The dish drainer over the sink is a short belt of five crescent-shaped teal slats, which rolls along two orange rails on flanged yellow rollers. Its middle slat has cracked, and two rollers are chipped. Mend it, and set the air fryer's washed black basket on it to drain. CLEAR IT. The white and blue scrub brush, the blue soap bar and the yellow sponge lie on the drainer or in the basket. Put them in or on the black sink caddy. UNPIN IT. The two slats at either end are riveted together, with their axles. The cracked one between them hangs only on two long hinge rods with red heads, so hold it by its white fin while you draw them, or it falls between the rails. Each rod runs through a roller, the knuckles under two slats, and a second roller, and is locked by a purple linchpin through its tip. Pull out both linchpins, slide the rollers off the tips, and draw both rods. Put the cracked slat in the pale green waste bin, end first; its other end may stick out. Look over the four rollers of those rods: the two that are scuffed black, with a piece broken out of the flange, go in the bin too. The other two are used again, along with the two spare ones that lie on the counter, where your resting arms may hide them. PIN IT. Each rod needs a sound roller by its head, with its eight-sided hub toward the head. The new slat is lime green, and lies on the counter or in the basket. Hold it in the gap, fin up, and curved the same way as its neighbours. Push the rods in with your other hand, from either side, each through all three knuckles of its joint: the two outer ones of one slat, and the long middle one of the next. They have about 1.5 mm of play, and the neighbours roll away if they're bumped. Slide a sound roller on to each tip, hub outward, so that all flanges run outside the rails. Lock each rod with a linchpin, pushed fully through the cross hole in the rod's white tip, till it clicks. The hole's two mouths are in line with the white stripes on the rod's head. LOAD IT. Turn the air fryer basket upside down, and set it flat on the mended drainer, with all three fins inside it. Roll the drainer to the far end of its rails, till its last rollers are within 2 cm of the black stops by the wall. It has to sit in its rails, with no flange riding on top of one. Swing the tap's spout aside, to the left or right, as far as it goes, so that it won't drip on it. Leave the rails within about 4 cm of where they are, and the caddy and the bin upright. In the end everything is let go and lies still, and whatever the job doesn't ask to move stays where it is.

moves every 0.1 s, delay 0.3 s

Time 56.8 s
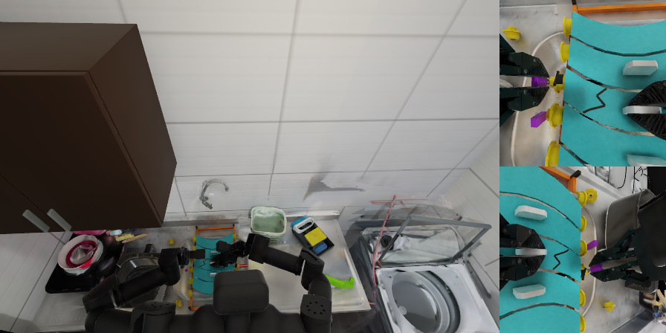C546 R457817373429570493490500600008e573746336 L421819380497595530508530405014e377732300

hold
hold
hold
hold
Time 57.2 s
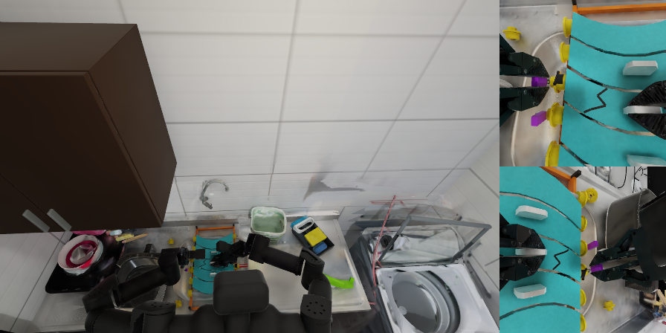C546 R458817373429570493490500600008e574746336 L421819380497595530508530405014e377732300

hold
L501490499
L502480497
L506472506500498498490
L509470515500497495490
L517464527501495491490
